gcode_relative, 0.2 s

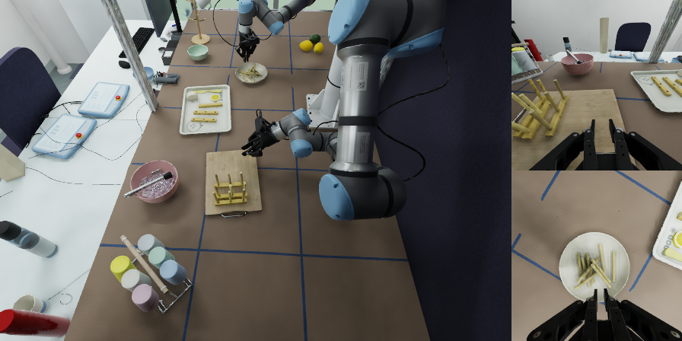R 485 -343 95, 3 1 -100, 86 51 3, 16. L 447 362 88, 79 8 -61, 10 -100 0, 32. Camera 357 1109 1015, 3 -57 -82, -100 -4 -1

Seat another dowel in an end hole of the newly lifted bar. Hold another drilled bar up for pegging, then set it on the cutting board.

T1 G91 G1 X2.9 Y25.8 Z-15.2 A1.0 B-1.8 C0.0 S15.7
T2 G91 G1 X23.1 Y-45.2 Z-2.9 A0.1 B0.8 C-0.9 S31.9
